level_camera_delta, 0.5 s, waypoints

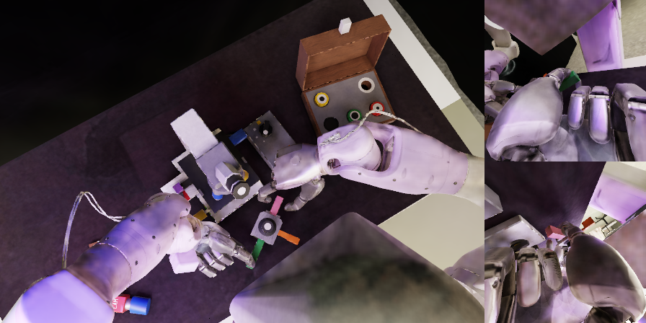R 82 861 85, -18 88 -43, 91 -2 -41, 33, tips -56 -74 198, -52 -112 197, -28 -76 100, -9 -79 93, 10 -87 83. L 19 868 -50, 78 6 -62, -13 99 -7, 20, tips -47 82 195, -47 111 195, -23 75 103, -3 77 97, 16 85 87. Camera 952, 0 98 20, 100 0 0

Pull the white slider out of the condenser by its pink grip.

R498507496500500500499i500500500 L500500500500500500485t500500500i500500500
